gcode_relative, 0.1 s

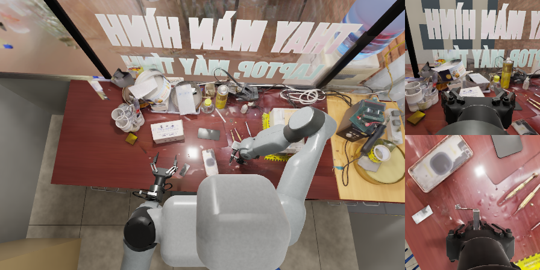R 317 -192 11, 0 0 -100, 90 -43 -1, 18. L 300 205 243, 96 -15 -25, -15 -99 2, 89. Camera 64 28 1342, 29 0 -96, 0 -100 0

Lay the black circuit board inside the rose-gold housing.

T1 G91 G1 X0.0 Y-1.9 Z3.5 A0.0 B-0.4 C0.0 S13.7
